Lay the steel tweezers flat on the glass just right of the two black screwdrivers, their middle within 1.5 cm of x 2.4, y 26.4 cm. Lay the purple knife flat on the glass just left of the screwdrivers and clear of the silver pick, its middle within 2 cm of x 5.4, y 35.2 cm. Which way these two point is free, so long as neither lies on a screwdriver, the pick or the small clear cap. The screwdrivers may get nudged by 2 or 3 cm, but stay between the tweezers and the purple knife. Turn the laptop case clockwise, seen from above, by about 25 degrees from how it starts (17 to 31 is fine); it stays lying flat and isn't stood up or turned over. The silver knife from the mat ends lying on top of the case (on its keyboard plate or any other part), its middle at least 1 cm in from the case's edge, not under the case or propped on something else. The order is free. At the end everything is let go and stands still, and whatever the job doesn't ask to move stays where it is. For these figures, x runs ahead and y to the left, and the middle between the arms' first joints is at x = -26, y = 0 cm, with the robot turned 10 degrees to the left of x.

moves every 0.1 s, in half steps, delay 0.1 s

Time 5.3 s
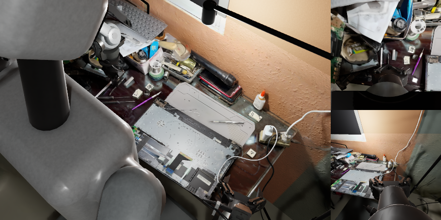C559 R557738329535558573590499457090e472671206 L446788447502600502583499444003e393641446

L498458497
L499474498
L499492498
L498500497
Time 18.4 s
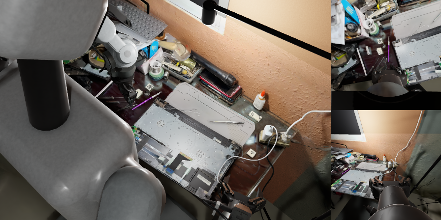C559 R557738329535558573590499457090e472671206 L463778418503600502560500420018e409637446

hold
L514504507
L528508518
L546514535
L552516540
L535510530
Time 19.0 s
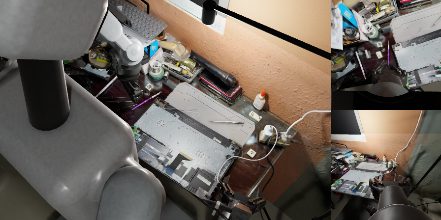C559 R557738329535558573590499457090e472671206 L468780422503600502560500420018e413638446

L529512524
L529516519
L527512521
L518516513
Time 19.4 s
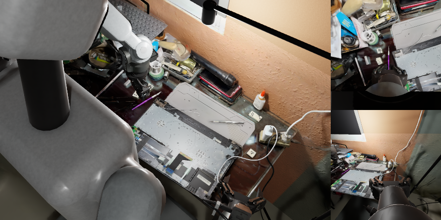C559 R557738329535558573590499457090e472671206 L474782427503600502560500420018e418640446

L512520507
L508520505
L507514503
L506512501
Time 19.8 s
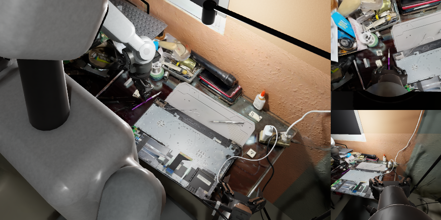C559 R557738329535558573590499457090e472671206 L476786428503600502560500420018e420643445

L504512500
L503512501
L503512501
L503506501e514496496
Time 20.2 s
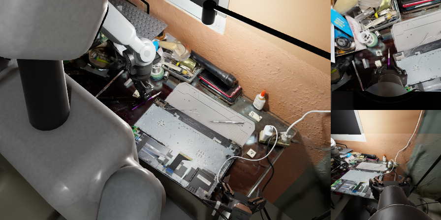C559 R557738329535558573590499457090e472671206 L476788428503600502560500420018e421645445

L503506501e514496496
L504506502
L504504502500500500488
L503502501500500500488
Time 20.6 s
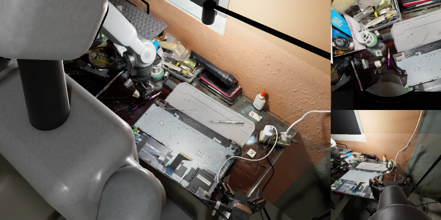C559 R557738329535558573590499457090e472671206 L476789428503600502560500420016e423645445

L500500500500500500493
L500500500
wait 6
L502484499
L502470499
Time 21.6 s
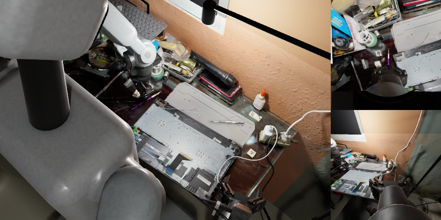C559 R557738329535558573590499457090e472671206 L476789428503600502560500420009e423644445

L501458502
L500456500
L502472499
L502490499
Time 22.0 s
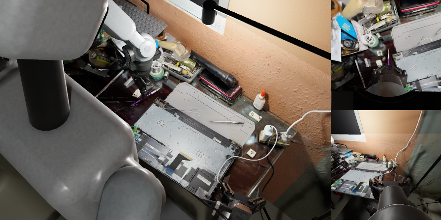C559 R557738329535558573590499457090e472671206 L477782429503600502560500420009e421639445

hold
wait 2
L478500510500508500500
L456500521500516500500
L427500535500524500500
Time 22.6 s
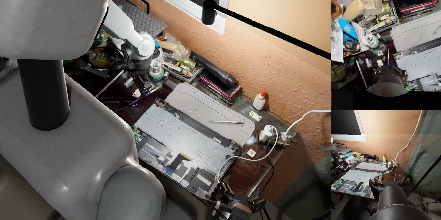C559 R557738329535558573590499457090e472671206 L474782430503600502556500417009e418638445

L411498543500530500500
L409500539498528501500e462460496
L420500534498524501500e485456491
L434510535501520502500
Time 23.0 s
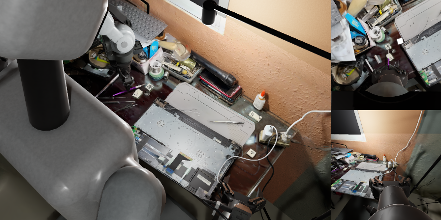C559 R557738329535558573590499457090e472671206 L457782438504600500538499407009e408634445

L448522526501516502500
L471532514500508500500e526502500
L489536505e545508500
L495528503
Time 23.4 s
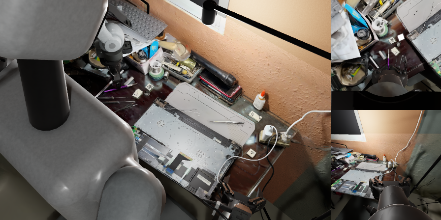C559 R557738329535558573590499457090e472671206 L449786442504600500529499404009e408632445

L497518502
L501508502
L501504502e515498498
Le515496498
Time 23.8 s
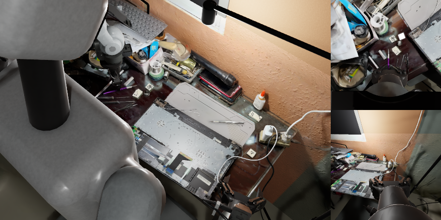C559 R557738329535558573590499457090e472671206 L448789442504600500529499404009e412633445

hold
L502498503
L504498502
hold
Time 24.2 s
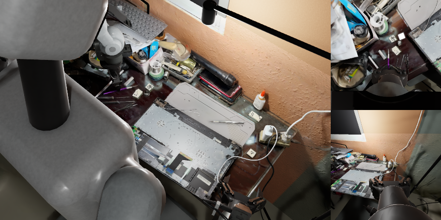C559 R557738329535558573590499457090e472672206 L448789442504600500529499404009e413633445

hold
hold
R493510497504500510500 L501500502500500500511
R488518493506500517500 L500500500500500500511
R485534484509498532488 L500500500500500500508
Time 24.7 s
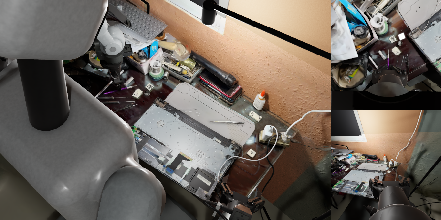C559 R556739329532558574590504458090e472672206 L449789442504600500529499404013e414632445

R478544481514498544488 Le523490495
R482548476513498546484 L499482498e519474493
R476550477513498546490e551494494 L497462502
R476552477513498546486e561492495 L490444488502500496500
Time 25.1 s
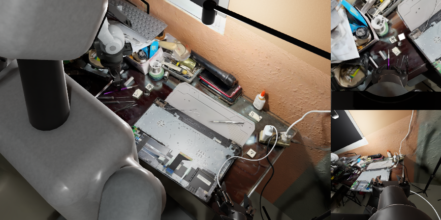C559 R550747326513557581585536461074e478672206 L449787443504600501529500404018e414629444

R471556476514498548490 L480432477504498491500
R473556477512498549486 L461422454503496482507
R474554478514498548491 L448416441505496475507
R477552479513496546486e585508510 L445426433504496476508
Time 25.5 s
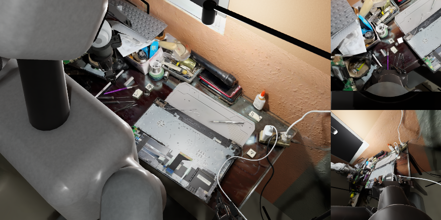C559 R544757322492548587567568469058e489673206 L444772439514599506530501405022e400617440

R477554479511496547490e592508515 L455434436503496479505
R475556480513496546486 L468454457503496486500
R474556481514498548490 L478472469501496490500e448480471
R482560490512498549490e582554543 L490486488e471492485
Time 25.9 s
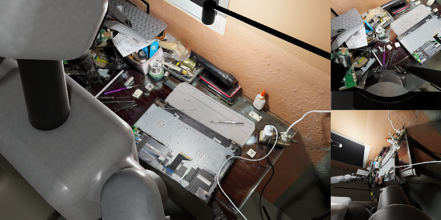C559 R538766318476532592539590479042e504678210 L437761430527596509532500405028e380608432

R491560501513496546494e578570555 L494496494
R498558508511494540500
R507556519512498537500 L498502497
R510540522509500525500 L498500497
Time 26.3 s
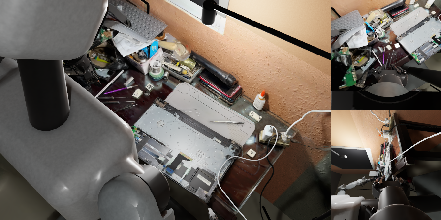C559 R535777317466513593507599489035e516692219 L436759429528595510533500405028e377608431

R507530519505502516500 L498500497
R505512508503500508500e493530519 L498500497
R500508504e490514506
R505500504
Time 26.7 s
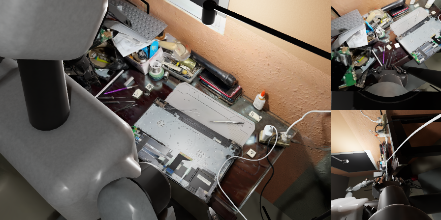C559 R536782320464506593497600492035e517702227 L436759429528595510533500406028e377608431

hold
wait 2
R498500511
R493500523
R488496536
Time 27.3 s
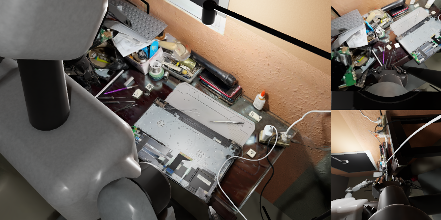C559 R536782321465507593497600492035e516703227 L436759429528595509533500406028e377607431

R485494543
R483494544
R485496540
R489496528
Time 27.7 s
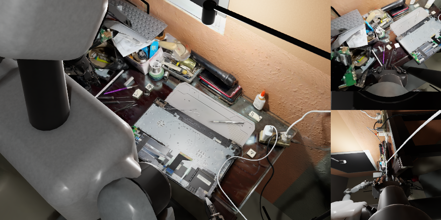C559 R533782329465507593497600491035e514705227 L436759429528595509533500406028e377607431

R492494521
R494496520
R495496515500500500466
R499496506500500500466
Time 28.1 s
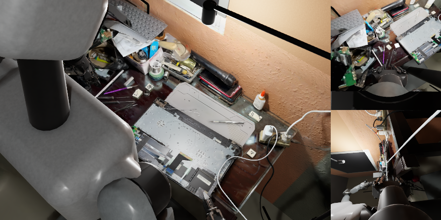C559 R531782333465507593497600492029e513706228 L436759429528595509533500406028e377607431

R500498500500502500478
R499500498501500502494
R500500500501500502493
R498500501500500500493
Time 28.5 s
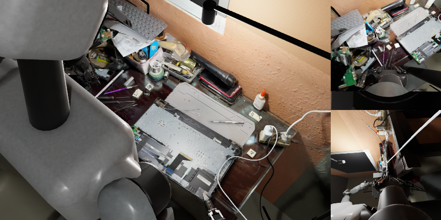C559 R531782333465506593497600492008e513706228 L436759429528595509533500406028e377607431

R498490501503500498493
R500480500506500498493
R500474500507500500493
R502468503509500499493
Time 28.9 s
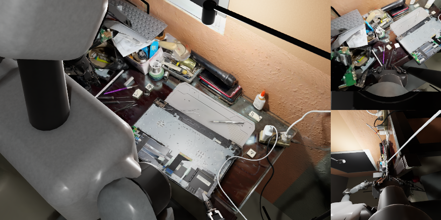C559 R531781333465506593498600492008e513706228 L436759429528595509533500406028e377607431

R504472507509500499493
R504480507507502500493
R504484507
R504484507
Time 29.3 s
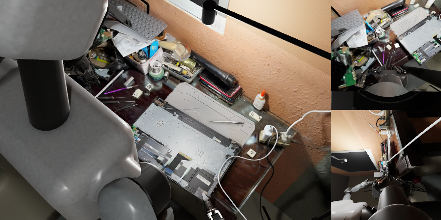C559 R531780332465505593498600494008e512705227 L436759429528595509533500406028e377607431

R504484507
R504484507
R506488506
R505492504
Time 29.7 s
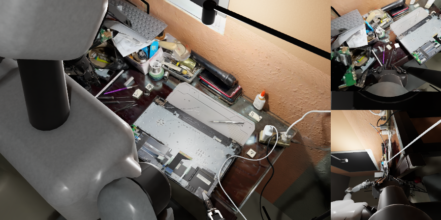C559 R531778333465503594498600496009e512705227 L436759429528595509533500406028e377607431

R502496503
hold
R494498499
R488498496500504500492
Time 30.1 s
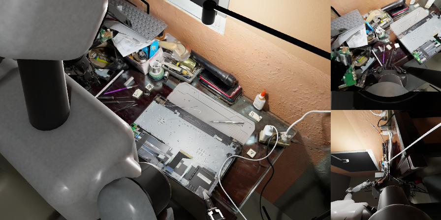C559 R531778333465503594498600496009e511705227 L436759429528595509533500406028e377607431

R473500491500512500492
R458504486498518501492
R447504484499518503492
R445502485499518503492
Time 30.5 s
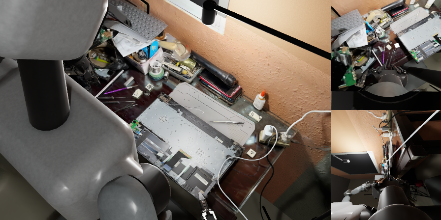C559 R526777332474503597499600497009e504703223 L436759429528595509533500406028e377607431

R446502490499520503492
R446500490499520503492
R443500489499520503492
R444502491499520503492
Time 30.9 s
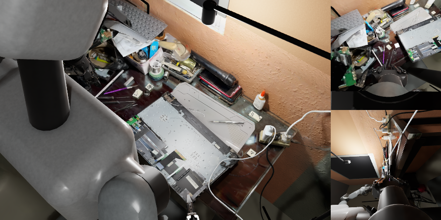C559 R517777330488502599498600497009e490701218 L436759429528595509533500406028e377607431

R446502494499520503492
R447502496499518503492
R456506497498514501492
R460510497497512502492e430496509
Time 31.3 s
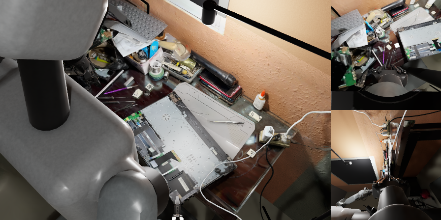C559 R508778329502502600498600498009e476698217 L436759429528595509533500406028e377607431

R471516499494506502492e443498511
R486518500492502503492
R496514500494500502492
R493510500
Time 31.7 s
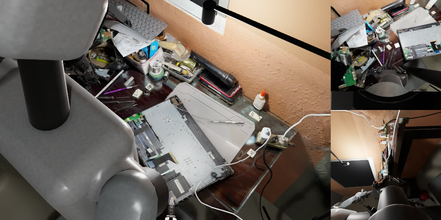C559 R505780328507506600497600494009e468698218 L436759429528595509533500406028e377607431

R492510498
R492510498
R492510498
R492510498
R493508497
R493508497
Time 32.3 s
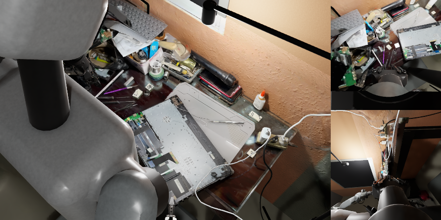C559 R505780329507506600497600494009e467698218 L436759429528595509533500406028e377607431

R493506497
R494504499
R496502500
hold
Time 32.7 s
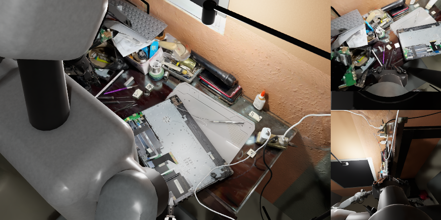C559 R504781328507507600496600493008e467698218 L436759429528595509533500406028e377607431

hold
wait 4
R500500500499498498527
R500500500499498498527
R503500498500500500522
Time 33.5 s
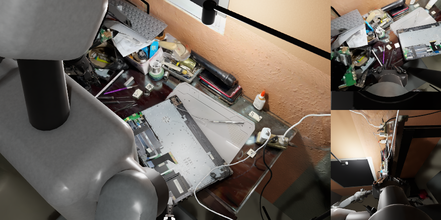C559 R504781329506507600497600493020e467698218 L436759429528595509533500406028e377607431

R505502497498502501506
R503502498
hold
R504498500
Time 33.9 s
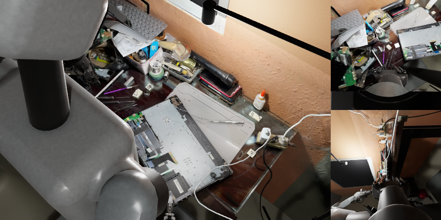C559 R504781328506508600496600492034e467697218 L436759429528595509533500406028e377607431

R502498477
R498500456
R495502432499496498500
R496498419498494497500
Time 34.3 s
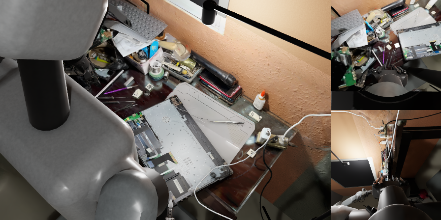C559 R503780323506506600496600494034e468695217 L436759429528595509533500406028e377607431

R499474443495478484500e536458470
R500448474493462474500e559444462
R518432503494456468500
R522438512494454468500
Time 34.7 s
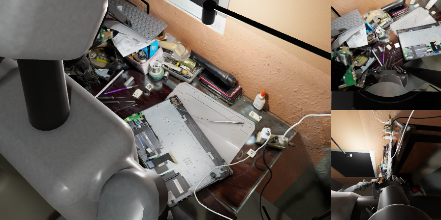C559 R503773315489509599510599492034e477687211 L436759429528595509533500406028e377607431

R529444524494454468500
R538452533494454468500
R542454540496454467500e630466507
R546456542496454467500e638464516
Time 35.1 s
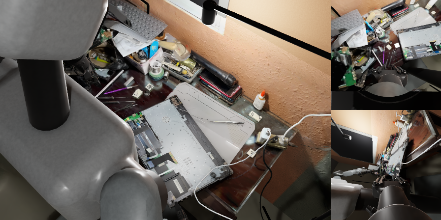C559 R509763320462519591534594494034e497679209 L436759429528595509533500406028e377607431

R544456543497452469495
R545456545496452467495
R549456551493454467494
R553458557491456463500e640434563
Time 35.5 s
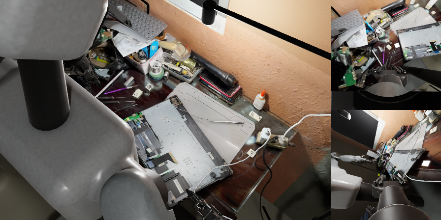C559 R518754328441533574553585505030e522672214 L436759429528595509533500406028e377607431

R560464576482466461500e634422573
R562472589474474460500
R556484599472494463500
R551496603470514467500
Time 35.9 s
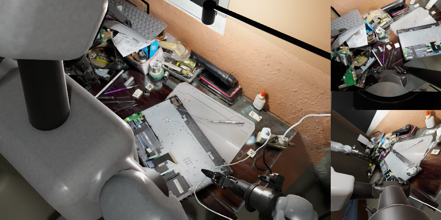C559 R531749345442558556572569503027e546659228 L436759429528595509533500406028e377607431

R532512587468526476500
R521520574471530481500
R514530562473534484500
R511534557475538487500
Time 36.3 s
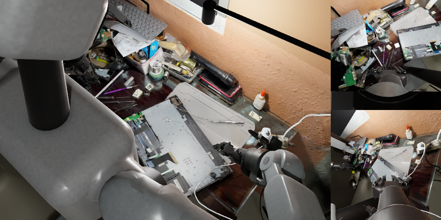C559 R541752363466578553579554471027e560645245 L436759429528595509533500406028e377607431

R504534554476540489495
R503536553476540489495
R499536555476538489500
R501536557476538489500
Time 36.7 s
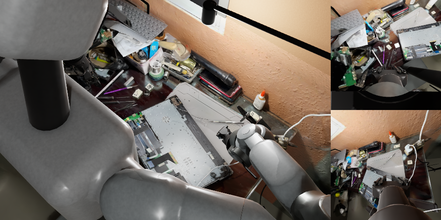C559 R546758375491588547567540438023e568636268 L436759429528595509533500406028e377607431

R502536558476538489500
R504536562476540489500e509536637
R504536566478540488500e505566623
R501536568480542491500
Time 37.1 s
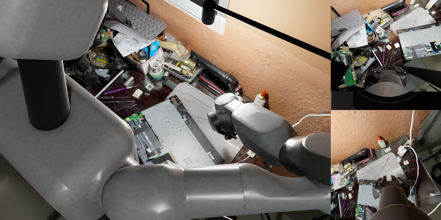C559 R550764386512594531545522413023e571638296 L436759429528595509533500406028e377607431

R500538567480542491500
R501538568480544491500e473606607
R498536563481540493500
R498534560484538494500
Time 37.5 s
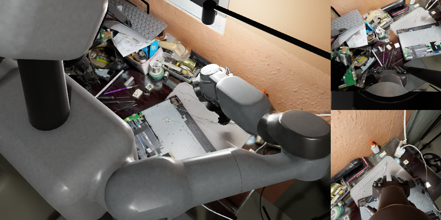C559 R554771398527596509515506401023e568656317 L436759429528595509533500406028e377607431

R499522543490526495500e463554569
R493516530493514497500e473548539
R496510512497508499500
R495506508
